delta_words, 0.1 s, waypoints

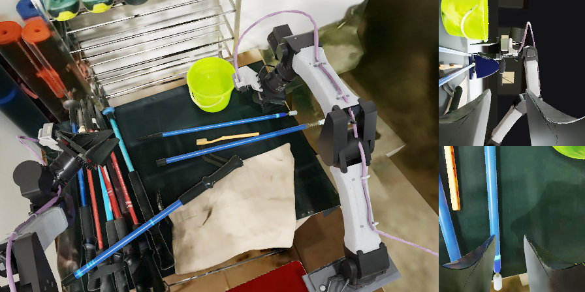R 128 839 523, -49 87 -10, -18 1 98, 32. L -264 725 362, 57 -5 82, -9 -100 0, 40. Camera 886, 0 91 42, 100 0 0

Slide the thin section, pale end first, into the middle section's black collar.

R down 6 near 10 tipaway 1 close 1 L up 1 tipaway 0 close 1
